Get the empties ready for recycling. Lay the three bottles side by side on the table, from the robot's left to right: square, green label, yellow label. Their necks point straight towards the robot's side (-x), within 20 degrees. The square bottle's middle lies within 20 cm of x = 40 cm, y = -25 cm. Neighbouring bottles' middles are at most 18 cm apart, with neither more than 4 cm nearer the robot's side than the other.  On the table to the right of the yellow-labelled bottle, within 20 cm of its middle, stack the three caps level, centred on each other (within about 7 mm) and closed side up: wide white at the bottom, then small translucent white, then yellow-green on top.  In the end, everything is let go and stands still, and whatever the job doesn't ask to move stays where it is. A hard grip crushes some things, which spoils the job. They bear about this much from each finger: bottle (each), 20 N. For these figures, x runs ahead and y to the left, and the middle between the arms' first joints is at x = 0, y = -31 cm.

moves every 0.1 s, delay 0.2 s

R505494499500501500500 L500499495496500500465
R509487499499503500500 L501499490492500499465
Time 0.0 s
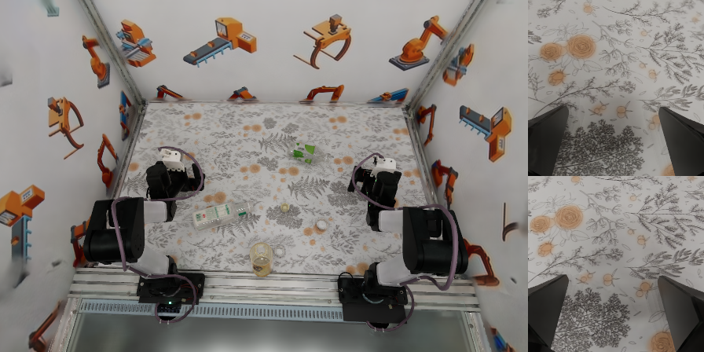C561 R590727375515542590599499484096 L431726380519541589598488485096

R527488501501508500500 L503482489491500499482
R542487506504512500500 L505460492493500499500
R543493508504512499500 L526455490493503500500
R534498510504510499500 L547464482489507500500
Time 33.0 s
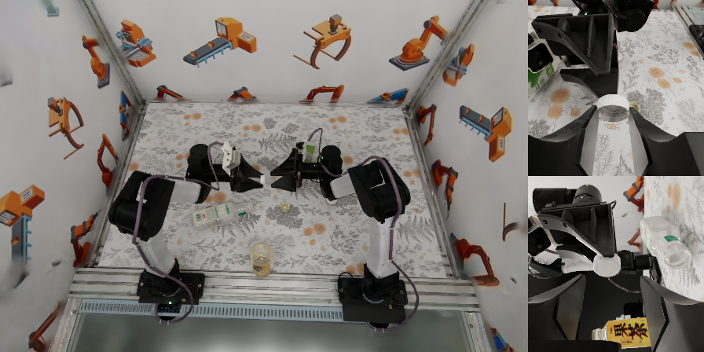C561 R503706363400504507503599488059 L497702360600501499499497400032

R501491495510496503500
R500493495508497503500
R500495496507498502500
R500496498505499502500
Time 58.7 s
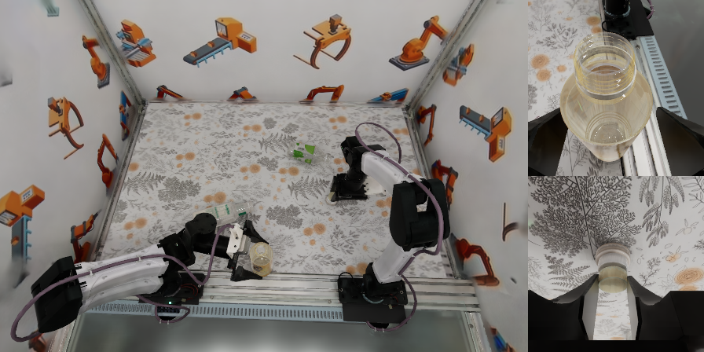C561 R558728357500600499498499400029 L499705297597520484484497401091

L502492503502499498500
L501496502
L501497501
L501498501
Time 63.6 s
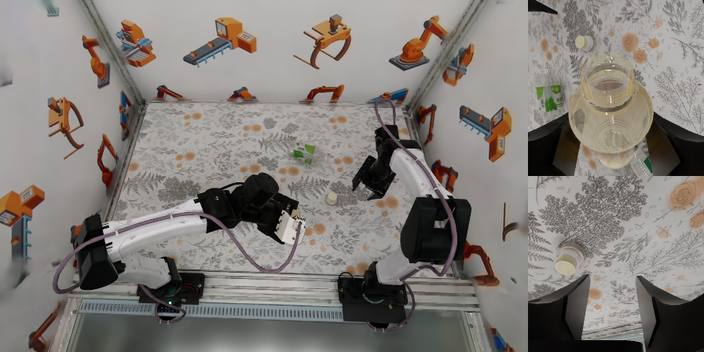C561 R579716354501599516585507448049 L517690326573567511464552423061

R520493510514472490500 L500505535527531547500
R516493511513480492500 L499505533524533548500
R510494511511488495500 L503506532521534546500
R505495510510493497500 L506508532518533544500
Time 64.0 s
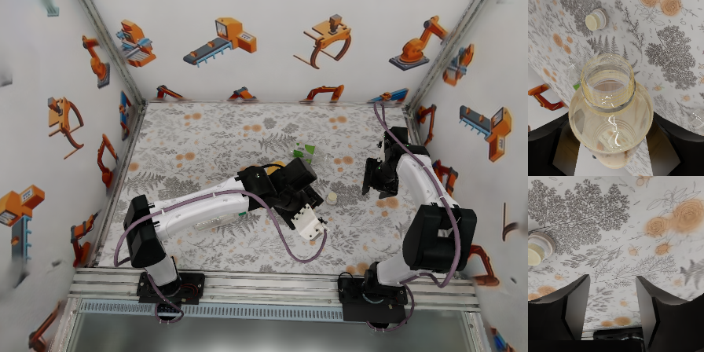C561 R586715354502597522597503478049 L524689338552583520434554448061

R503495510510496498500 L505535523510528538500
R503495510510497498500 L502560515504522532500
R503494510510498498500 L491583503497515529500
R502494511510498498500 L488590499493511525500
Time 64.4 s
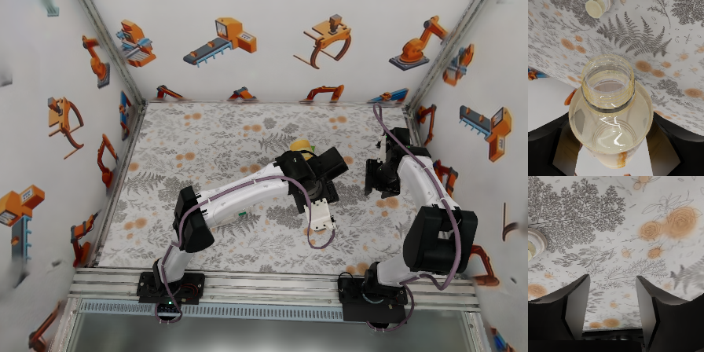C561 R588715353503597524599501486049 L535693350529592527408534482061

R502494511509498498500 L486581498493508521500
R502494511508499499500 L489569499494506517500
R502496510507499499500 L491550499495505513500
R502499507504499499500 L491539500496504511500
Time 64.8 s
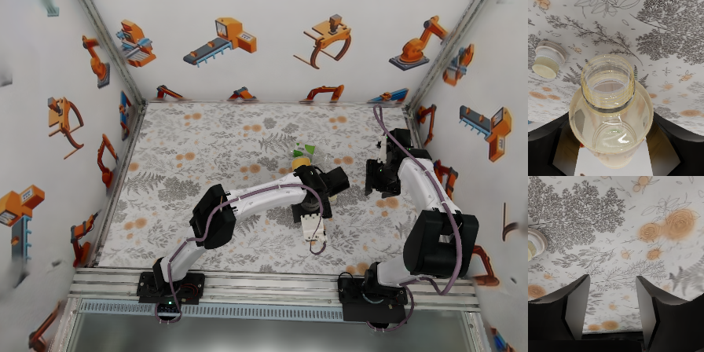C561 R588714354503596527599500487049 L533719349509598519401511490061

R501500504 L489531499497504510500
R501500502 L488527499497504510500
L487521499497503509500
L487517498497503509500
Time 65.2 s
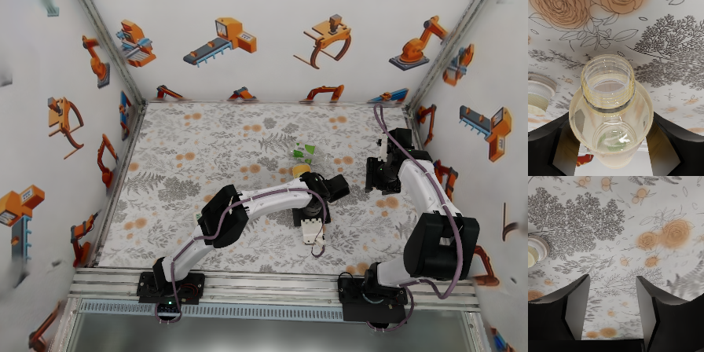C561 R588713356504595532599500488049 L534728350505598518401507492061

L486514498497502509500
L486513498497502508500
L486513498497502508500
L486512498497502508500
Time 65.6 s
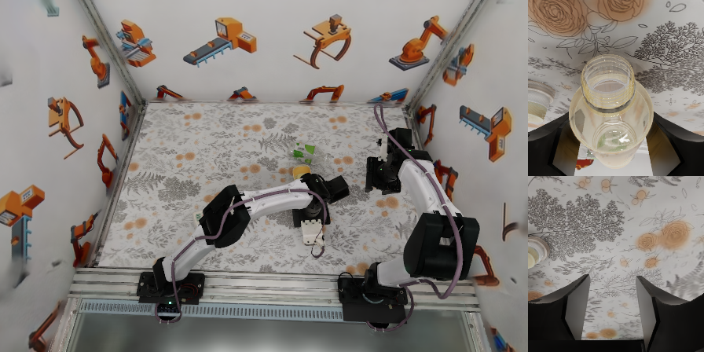C561 R588713356504595532599500488049 L534730350505598517401506492061

L487511498497502508500
L488508497498502507500
L491503497498501505500
L494500497499501503500
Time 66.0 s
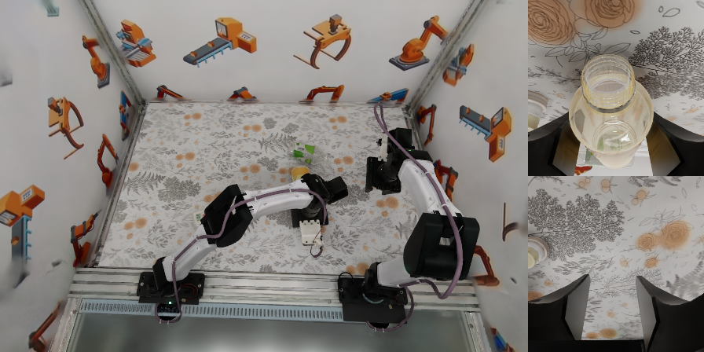C561 R588713356504595532599500488049 L533733350502599516400503493061

L495500498
L497500498
L498499499
hold
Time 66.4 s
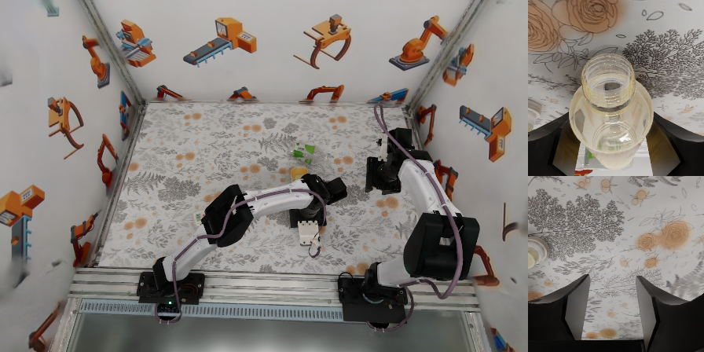C561 R588713356504595532599500488049 L531733350499599515400500495061

hold
hold
hold
R500500500500500500529 L501499500500499500530
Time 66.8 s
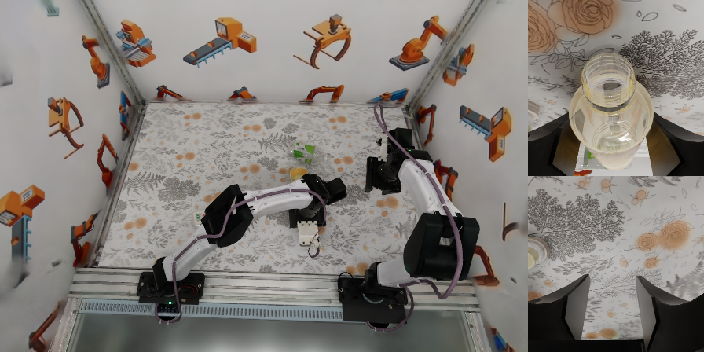C561 R588713356504595532599500488049 L531733349498599515400499495061

R500500500500501500528 L501499500500499500530
R499500500500500500514 L497488498499497500516
L493478497499494501500
R491500506500492501500 L492454497501485497500
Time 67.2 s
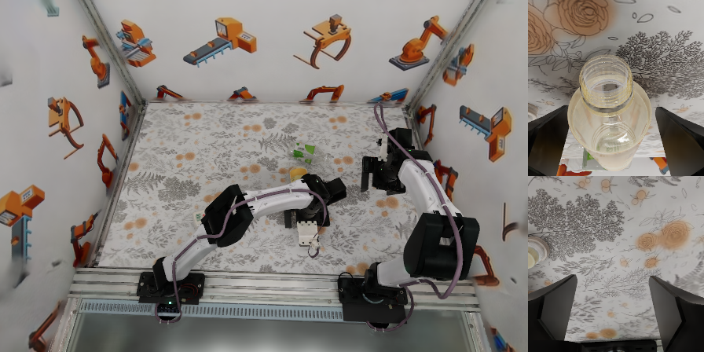C561 R588713356504595532599500488077 L530733349497599515400497495089

R482499512500485501500 L494432498503476492500
R466499527500471502500 L491435498503462487500
R449497540501460504500 L487443497502452484500
R437496548502452505500 L480458494500447484500
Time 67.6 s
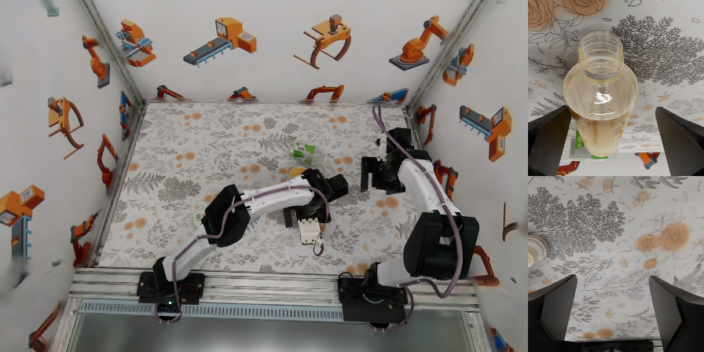C561 R587714358502595532600499495077 L528725349495599514402497482089

R432497547503449506500 L479468495499445484500
R431497545503447506500 L479474494498444484500
R431498543503447506500 L477479491497444485500
R431499541503447507500 L478482489497444485500
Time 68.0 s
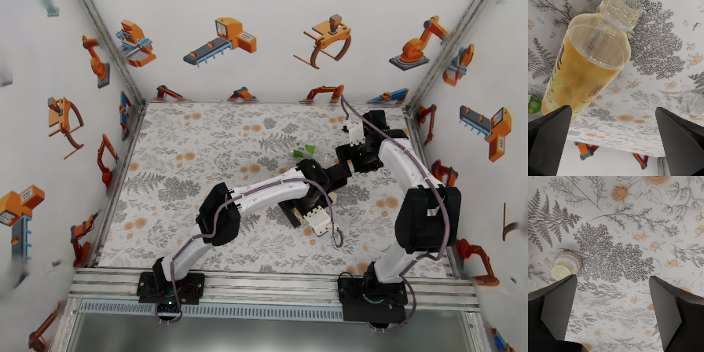C561 R570713374485593533592501539077 L522717349497599513421506439089

R432500538504448507500 L480483490497444485500
R436502533503452507500 L484482492498444484500
R440504529502456507500 L487482494499444483500
R452510520499466506500 L489483495499444483500
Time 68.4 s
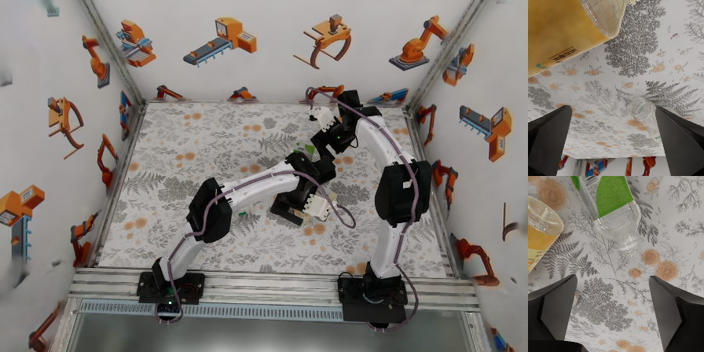C561 R551711393466590528562499578077 L511716347496600508463506407089

R464515511496475504500 L491483495500444483500
R477519500493484502500 L492484496500444483500
R483519496493489502500 L492484496500445483500
R486515492493493502500 L493484497500445483500
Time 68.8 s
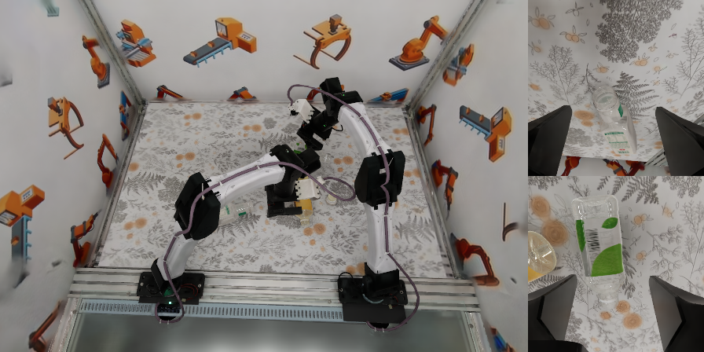C561 R539712405456587521536496593077 L502715345497600504516505401089

R487510493495495503500 L494485499500445483500
R488507493496496503500 L494485500500445484500
R488507493496496503500 L494486500500445484500
R488507493496496503500 L494486501500445485500
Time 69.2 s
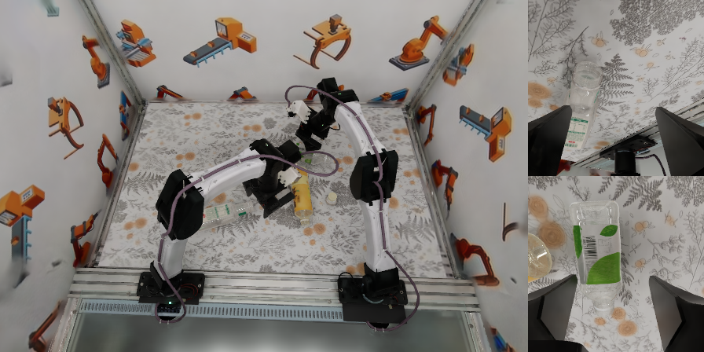C561 R538715406455588517532498595077 L493715343501600501565500424089

R488507493496496503500 L494486501500445485500
R488507493496496503500 L494486503500445485500
R488507493496497502500 L493486503499446485500
R490507493496497502500 L493486504499446486500
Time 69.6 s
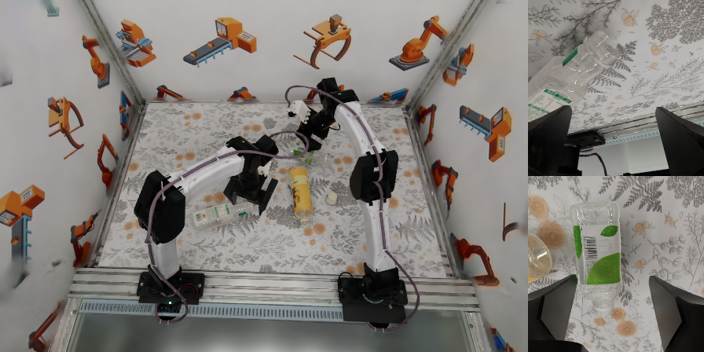C561 R538715406455588517532498595077 L485714341504600499592496461089

R494505494497498501500 L493486505499446486500
R498503497 L493487505499446487500
L491487505498446487500
L490487506498446487500
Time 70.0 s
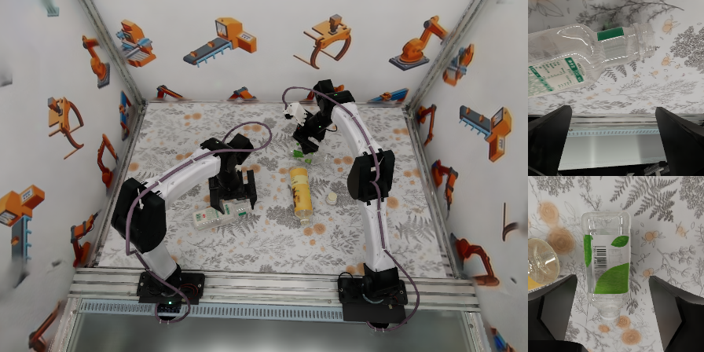C561 R535717404453587513529501596077 L476714339510599497597491521089

L489488507498446488500
L489488507497447488500
L488488507497447488500
L487489507497447488500
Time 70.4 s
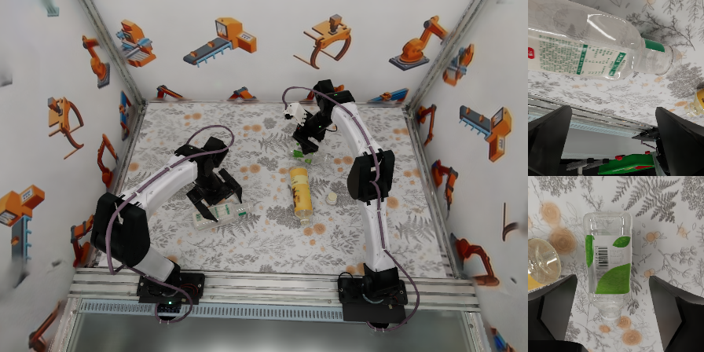C561 R535716404452587513528502596077 L467713338515599497572491569089

L486489507497447488500
L486490508497449488500
L485492509497450489500
L488496509498457490500
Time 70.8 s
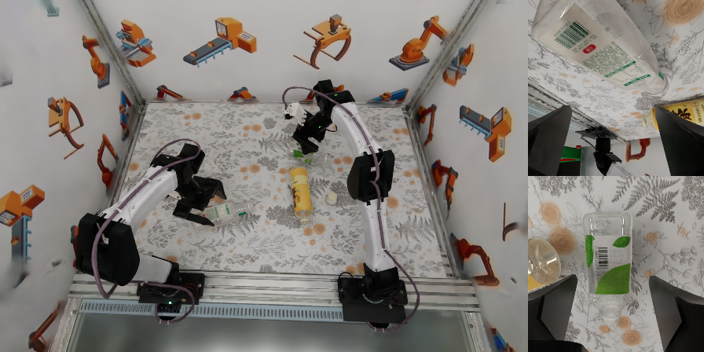C561 R535717404452587513528502596077 L459713336521598499527496596089

L490499510500463491500
L495501509502473492500
L497502509503480493500
L501498511505488494500
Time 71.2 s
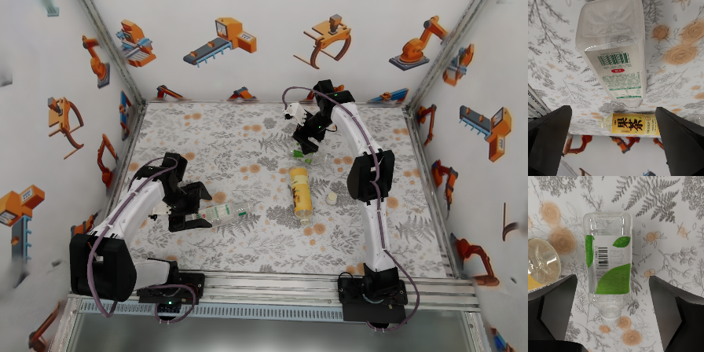C561 R535717404452587513528502596077 L453715335525597500485503599089

L504494512507493495500
L505492513508496496500
L506491512508497496500
L505492511507497496500
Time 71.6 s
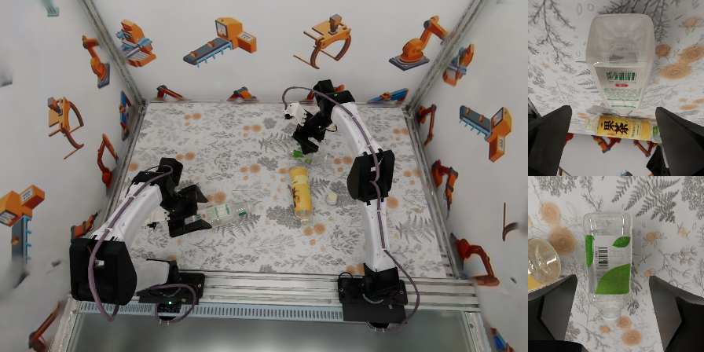C561 R535717404452587513528502596077 L451717335526597501474506596089

L505492511507498496500
L505493509506498497500
L503495506504499498500
L502498504
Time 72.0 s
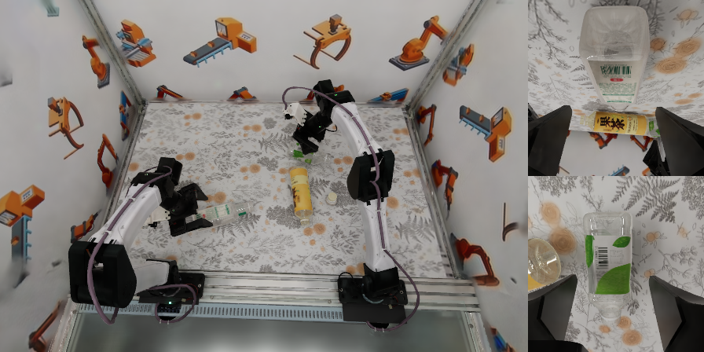C561 R535717404452587513528502596077 L452716336528596505472503596089

hold
hold
hold
hold
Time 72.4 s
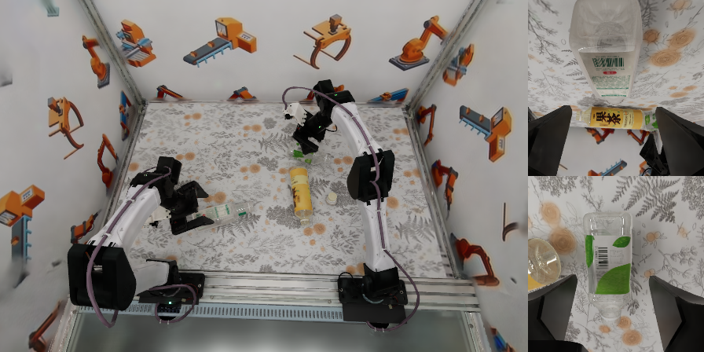C561 R535717404452587513528502596077 L453715338529595508471501596089

hold
R498504503502500501500 L501507504502499500488
R495508506504499501500 L501512509504497500488
R496522504504499501500 L503525510504496500493
R496532503504498501500 L504532510505496500500
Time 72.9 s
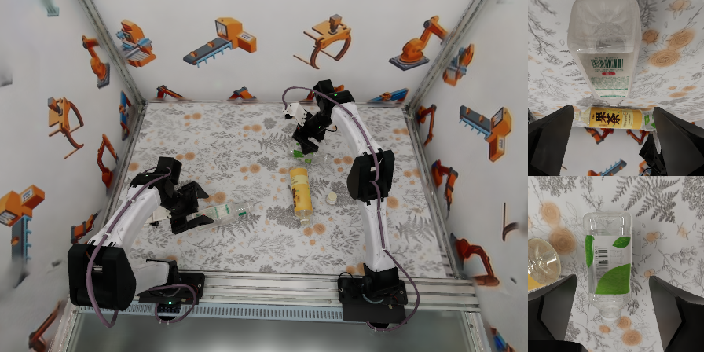C561 R535717404452587512528502596077 L453716338529595509471500596082

R497530501504498501500 L505534508503497500500
R496517505506499502500 L504532507501496501500
R496507506507499502500 L502525506500497501500
R497503503505499502500 L501520502499497501500
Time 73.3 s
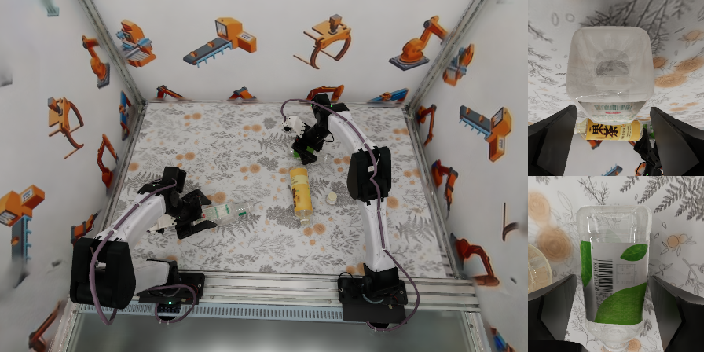C561 R535731401454588507528507596077 L454726337530595510467500595078

R497498502505499502500 L499513501
R498498501504499502500 L499508502
R498497500503500501500 L499504502
R498497500 L499504501
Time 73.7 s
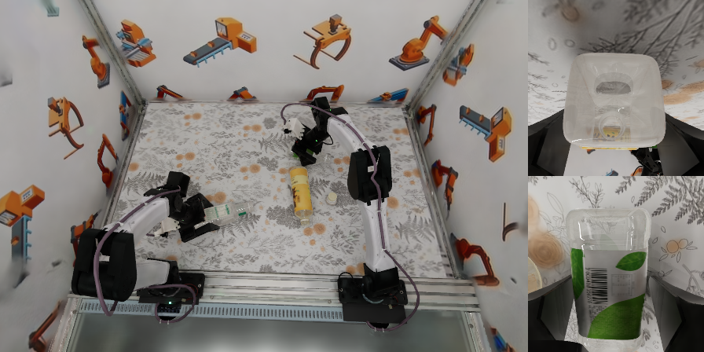C561 R535734402453588509527504596077 L454731337530595510465501594078

R498497499 L499504500
R498497498 L499504500
R498497498 L499504500
R498497498 L499503500
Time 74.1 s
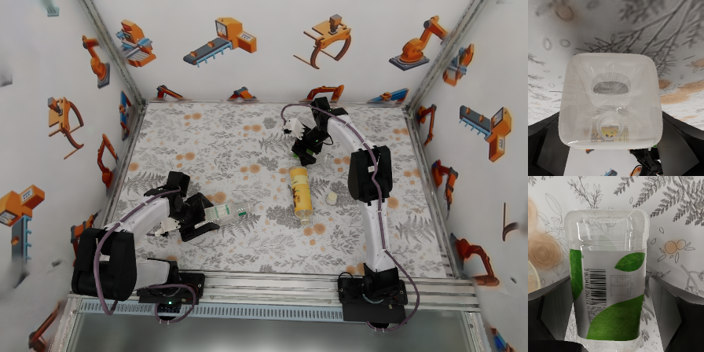C561 R535734403453588511527503596077 L454731338530595511464501593078

R498497498
R498497498
R499497499
R499497499
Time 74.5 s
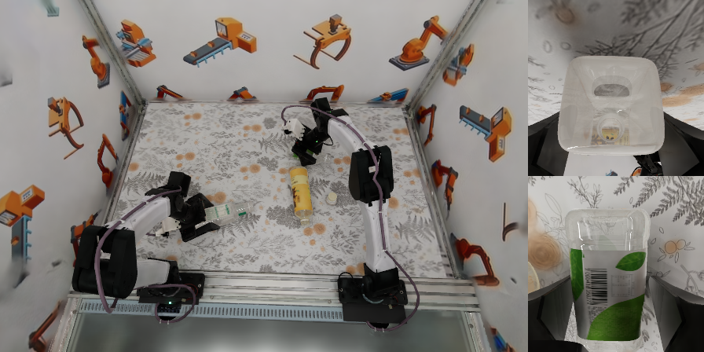C561 R535734403453587512527502596077 L454732338530595510465501594078

R499497499
R499497499
R499497499
R500497499
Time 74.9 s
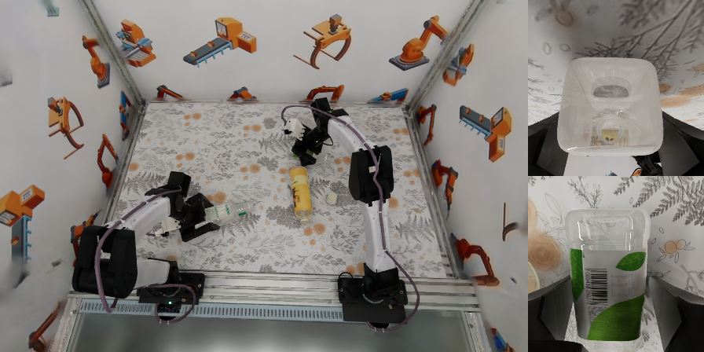C561 R535734403453587512527502596077 L454732338529595510465501593078

R501497500
R502497501
R502497501
R501497501
R501497501
R501497501
R501497501
R501497501
R501498501
R501498501
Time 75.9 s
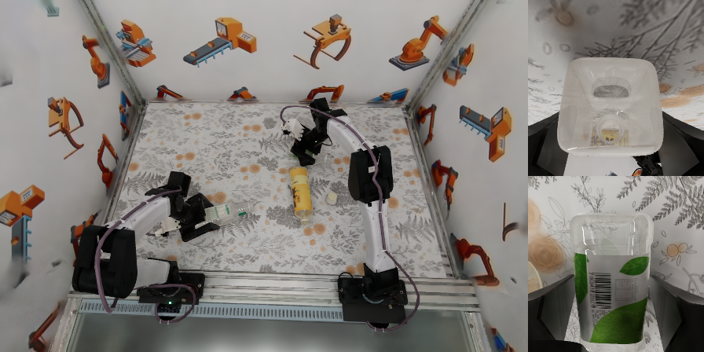C561 R534734402453587512527502596077 L454732338529595510465501594078

hold
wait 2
R500500500500499500495
R500500500500499500495
R500500500500499500494
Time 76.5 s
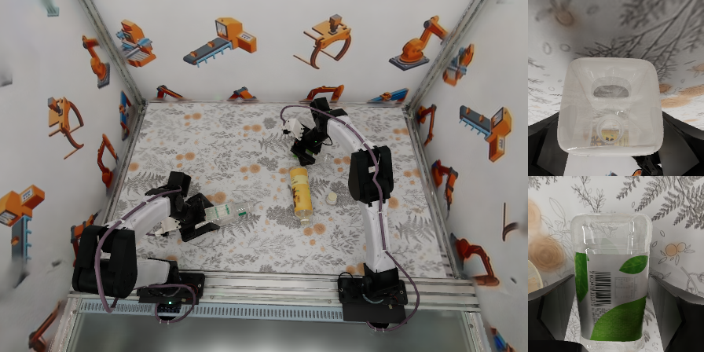C561 R534733403453587512527502596076 L454732338529595510465501594078

R500500500500499500494
R500500500500499500494
R500500500500500500494
R500500501500500500494
